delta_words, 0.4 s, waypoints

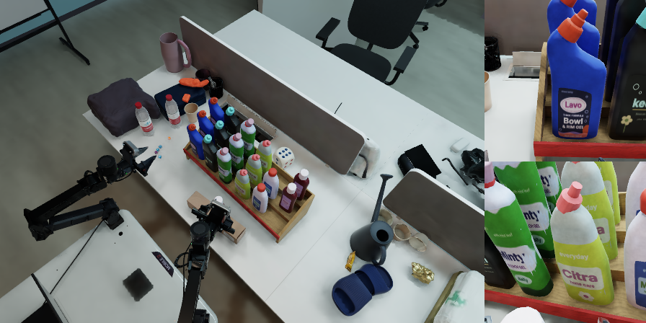R -72 1068 471, 34 26 90, 89 23 -40, 57. L -380 1077 710, 69 17 70, 71 0 -70, 57. Camera 1364, 0 85 53, 100 -1 0

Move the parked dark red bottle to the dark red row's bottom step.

R left 37 down 14 near 18 tipnear 8 ccw 3 tipright 11 open 1 L right 0 tipaway 0 open 1
